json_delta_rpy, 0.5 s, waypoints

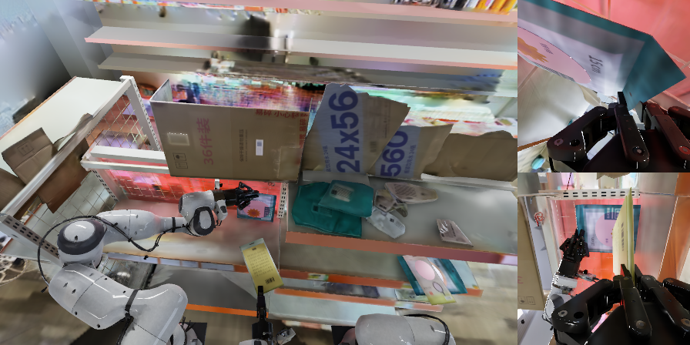R 176 41 113, 100 6 -4, -4 -1 -100, 8. L 562 72 219, 41 -86 -30, 52 -5 85, 18. Camera -94 75 1138, 65 -1 -76, 2 -100 3

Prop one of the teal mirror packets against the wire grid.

{"right": {"position": {"x": 0.0, "y": 0.1, "z": 0.0}, "grip": 0.00}, "left": {"position": {"x": -3.6, "y": -2.1, "z": 7.7}, "rotation": {"roll": -4.9, "pitch": -6.7, "yaw": 5.3}, "grip": 0.34}}
